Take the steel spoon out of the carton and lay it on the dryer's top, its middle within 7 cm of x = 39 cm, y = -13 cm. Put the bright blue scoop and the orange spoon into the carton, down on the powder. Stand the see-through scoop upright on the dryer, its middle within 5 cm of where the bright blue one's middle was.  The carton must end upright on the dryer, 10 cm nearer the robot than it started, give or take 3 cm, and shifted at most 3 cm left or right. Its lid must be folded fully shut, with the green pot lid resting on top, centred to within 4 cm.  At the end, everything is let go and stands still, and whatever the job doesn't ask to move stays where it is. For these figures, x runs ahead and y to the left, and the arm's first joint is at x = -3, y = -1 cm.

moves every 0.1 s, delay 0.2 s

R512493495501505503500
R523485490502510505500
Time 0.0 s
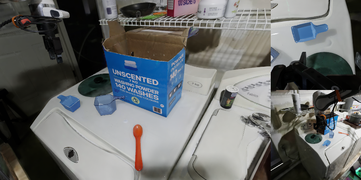C534 R407560400495599484430508571083e371462301

R529480487502513507500
R534474484502515508500
R533469483502516510500
R529470484503514510500
R529469484503514510500
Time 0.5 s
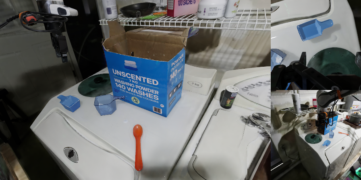C534 R418556396487598487442503581083e373462300

R530469484503515510500
R527471485502513510500
R529470485503514510500
R530470486503515510500
R528472488502514510500
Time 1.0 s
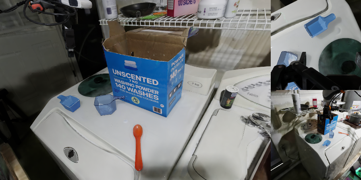C534 R431547389476597495459495591083e375462298

R531473489502515511500
R534474491502516511500
R532477494502515510500
R536478495502516511500
R538479496501517512500
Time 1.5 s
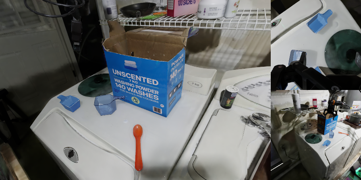C534 R443539383467594505477487596083e379462298

R534481498501515511500
R538482499501516511493
R541483501501517511493
R537485502501516510495
R541487503501516511495
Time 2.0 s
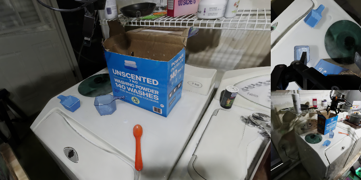C534 R457533380459590515498482598076e387464301

R543489505501517511494
R540490506501515511500
R543493508501515511492
R546496510501515511492
R545497511501515510495
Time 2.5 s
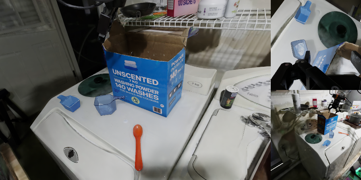C534 R471531380455585527519480596068e397467306

R547499512501515510492
R547500513501515511492
R545500513501515510494
R535499510501511508500
R530498509500509507491
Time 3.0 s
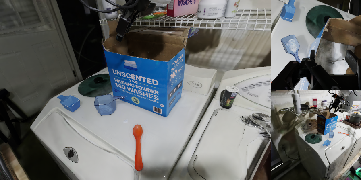C534 R487533383453579539539479590054e409474310

R525496508500508507491
R523495508500507506494
R521496506500506506500
R518497505500505505500
R515497504500505505500
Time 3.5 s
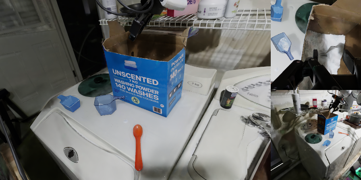C534 R496534385453576544548480585045e417479312

R513497504500504505500
R512496503500504505500
R512496503500504505500
R510496503500504504500
R507496502499503504500
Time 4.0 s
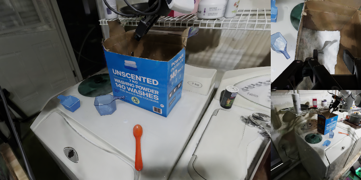C534 R501534386453574547553481583045e421483313

R504495502499502503500
R502495502499501503500
R501495501
R501495501
R502496501
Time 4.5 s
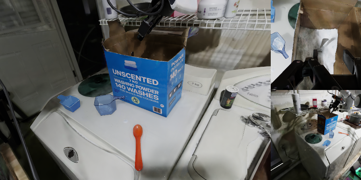C534 R502534387453574548555482582045e423485313

R502498500
hold
hold
hold
hold
